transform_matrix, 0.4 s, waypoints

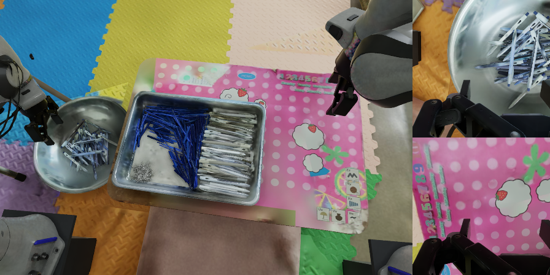R 393 -263 412, -2 0 -100, -99 15 2, 88. L 325 542 220, -33 -8 -94, 93 16 -34, 89. Camera 51 -8 984, 36 7 -93, 8 -100 -5
right matrix: -0.147 -0.989 -0.025 0.393 -0.989 0.147 -0.004 -0.263 0.008 0.024 -1.000 0.412; gripper: 0.088
left matrix: -0.173 0.927 -0.332 0.325 0.985 0.156 -0.079 0.542 -0.021 -0.341 -0.940 0.220; gripper: 0.089

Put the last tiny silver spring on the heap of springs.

right matrix: -0.134 -0.991 0.000 0.390 -0.991 0.134 -0.002 -0.270 0.002 -0.001 -1.000 0.412; gripper: 0.089
left matrix: -0.174 0.927 -0.332 0.325 0.984 0.157 -0.079 0.542 -0.021 -0.341 -0.940 0.220
